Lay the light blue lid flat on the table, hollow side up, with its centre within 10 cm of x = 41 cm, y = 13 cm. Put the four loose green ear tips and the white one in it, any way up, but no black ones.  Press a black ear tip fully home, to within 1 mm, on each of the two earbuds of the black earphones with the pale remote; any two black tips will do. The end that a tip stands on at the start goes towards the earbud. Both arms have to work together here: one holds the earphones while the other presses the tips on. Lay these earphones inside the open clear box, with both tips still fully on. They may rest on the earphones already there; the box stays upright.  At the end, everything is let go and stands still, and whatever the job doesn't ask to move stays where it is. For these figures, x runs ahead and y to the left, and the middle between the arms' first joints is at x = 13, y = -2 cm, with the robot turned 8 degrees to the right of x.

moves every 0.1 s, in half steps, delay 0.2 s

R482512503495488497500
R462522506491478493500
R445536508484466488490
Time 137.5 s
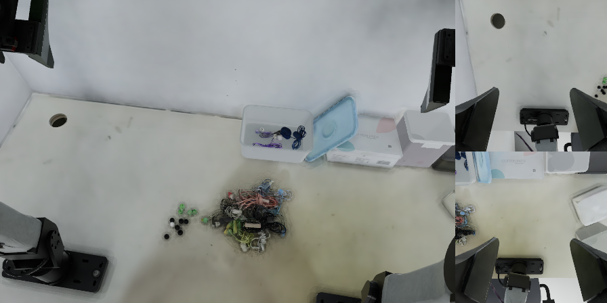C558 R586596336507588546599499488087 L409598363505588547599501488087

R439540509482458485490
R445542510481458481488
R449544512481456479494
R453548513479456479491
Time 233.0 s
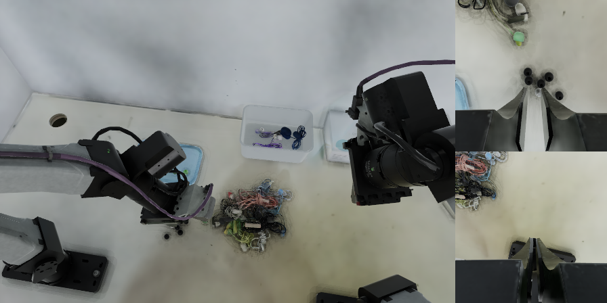C558 R553625312495592539599500513003 L472669316549587492482501402016

L482524490
L484522490
L484522490
L482522490
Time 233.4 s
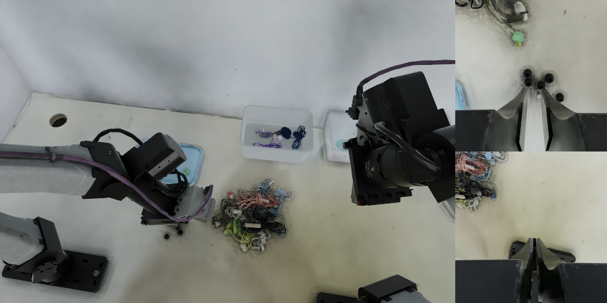C558 R553625312495592539599500513003 L472670316549587492482501402016

L485518492
L489512496
L491510495
L491510495
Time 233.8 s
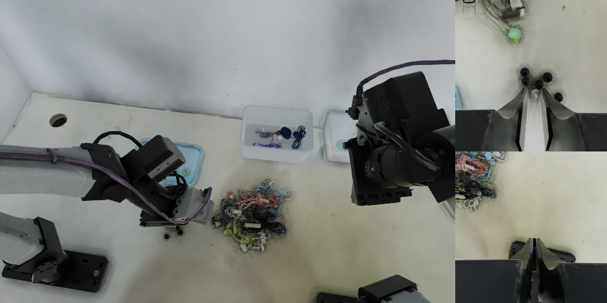C558 R553625312495592539599500513003 L471672315548587492482500402016

L491510495
L491510495
L491510495
L491510495
L491510495
L491510495
L491510495
L491506495498498502496
L491502495
L491502495498498502485
L492502497498498502487
L492502497500498502495
L492502499
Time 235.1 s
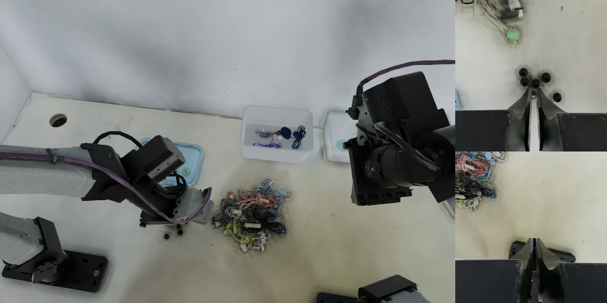C558 R553625312495592539599500513003 L471672315548587491482500402004

L492502499
L492502499
L490488499
L492474499
L492458499
L496446501
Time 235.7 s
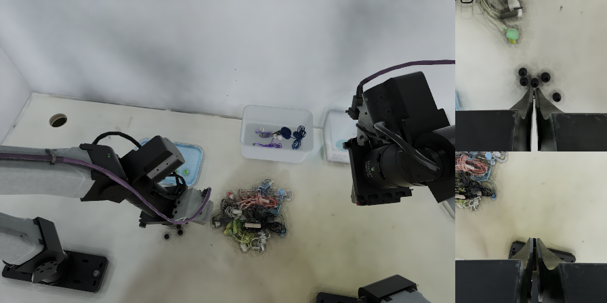C558 R553625312495592539599500513003 L470671314548587491482500402002

L501450506
L505462507
L501478506
L503482506
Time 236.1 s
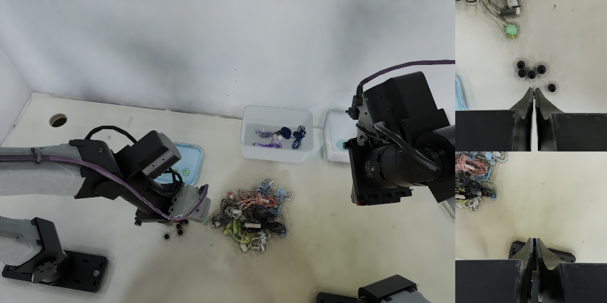C558 R553625312495592539599500513003 L470667314548587491482500402002

L505480507
L507480507
L507482509
L505488507
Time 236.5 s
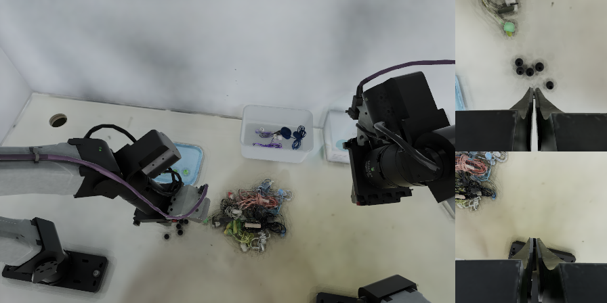C558 R553625312495592539599500513003 L469666314547588490482498402002

L501494504
hold
hold
hold
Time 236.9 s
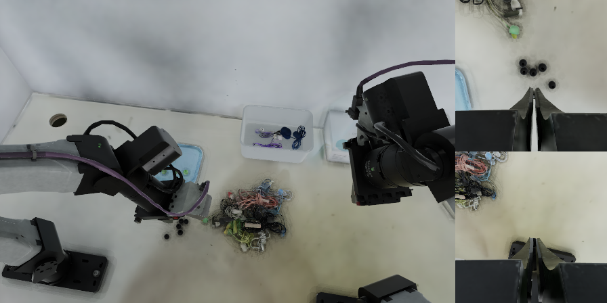C558 R553625312495592539599500513003 L470665314547588491483500402002

hold
L500500516500486500499
L501498534500472500499
L503498548500458500499
L504498558500450498499
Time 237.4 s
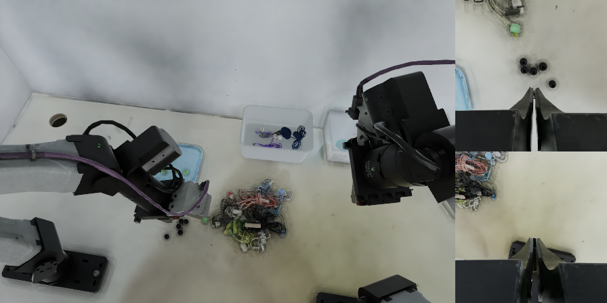C558 R553625312495592539599500513003 L469664315547588493486499401002

L507502562502448498499
L510504565502446498499
L512504567502446498499
L512502571504444497499
